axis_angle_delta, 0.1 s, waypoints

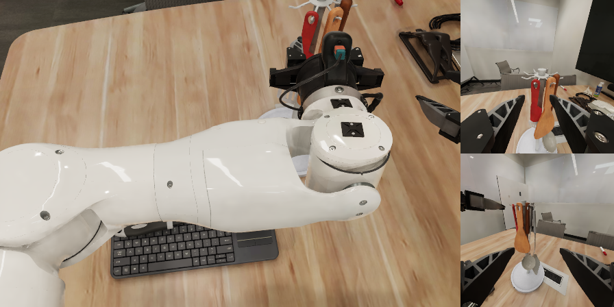R 461 -369 345, 84 51 -17, 52 -85 0, 82. L 525 -177 408, 96 -21 -19, -20 -98 5, 44. Camera 95 16 800, 54 -8 -84, -14 -99 0

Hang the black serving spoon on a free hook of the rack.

right position: 0.0 0.0 0.0; rotation: 0.90 -0.32 0.30 0.3; gripper: 8.2
left position: -1.3 4.1 -3.9; rotation: -0.51 0.82 0.25 10.8; gripper: 8.2
